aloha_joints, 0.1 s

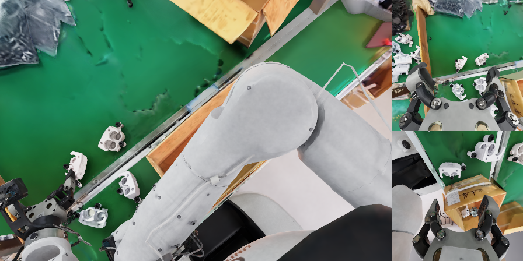R joints 23 -105 -30 -97 19 28 63, 251 80 175, 15 -10 -98, 97 -19 16, 98. L joints 87 -59 -82 -126 62 17 -56, 461 244 249, 81 -13 -57, -13 -99 3, 120. Camera 229 -9 958, 18 -13 -98, -60 -80 0
[1.525, -1.038, -1.436, -2.205, 1.075, 0.296, -0.983, 1.00, 0.398, -1.837, -0.521, -1.693, 0.325, 0.488, 1.095, 0.81]

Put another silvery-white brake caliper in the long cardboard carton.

[1.525, -1.038, -1.436, -2.205, 1.075, 0.296, -0.983, 1.00, 0.193, -1.867, -0.547, -1.603, 0.213, 0.588, 1.036, 0.82]
